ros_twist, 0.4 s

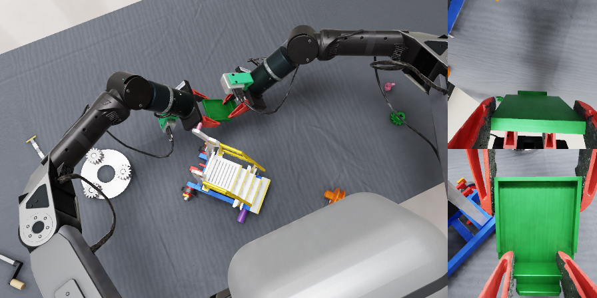R 476 -79 131, -2 75 -67, 98 -10 -15, 35. L 485 -23 150, -17 -60 -78, 98 -10 -14, 62. Camera 217 68 923, 21 -10 -97, -44 -90 0

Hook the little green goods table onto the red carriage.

right_twist: {linear: {x: 0.001, y: 0.000, z: 0.000}, angular: {x: 0.00, y: 0.00, z: -0.01}}
right_gripper: {position: 0.048}
left_twist: {linear: {x: 0.001, y: 0.000, z: -0.002}, angular: {x: 0.00, y: 0.01, z: 0.02}}
left_gripper: {position: 0.021}
